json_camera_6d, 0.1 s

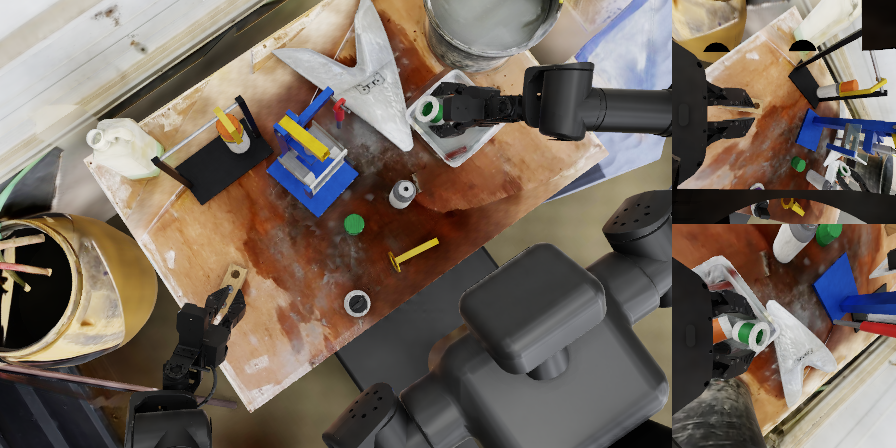R 226 -255 1194, -46 -12 88, 0 -99 -14, 62. L -219 151 1098, 16 -49 86, 97 24 -4, 20. Camera 1210, 0 -12 -99
{"right": {"position": [0.226, -0.255, 1.194], "rotation": [-0.890, 0.066, -0.451, -0.004, -0.991, -0.137], "gripper": 0.062}, "left": {"position": [-0.219, 0.151, 1.098], "rotation": [0.189, -0.839, -0.511, 0.969, 0.245, -0.044], "gripper": 0.020}}

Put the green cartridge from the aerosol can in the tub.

{"right": {"position": [0.228, -0.257, 1.183], "rotation": [-0.890, 0.069, -0.452, -0.004, -0.990, -0.142], "gripper": 0.063}, "left": {"position": [-0.228, 0.154, 1.109], "rotation": [0.172, -0.853, -0.493, 0.975, 0.219, -0.037], "gripper": 0.020}}
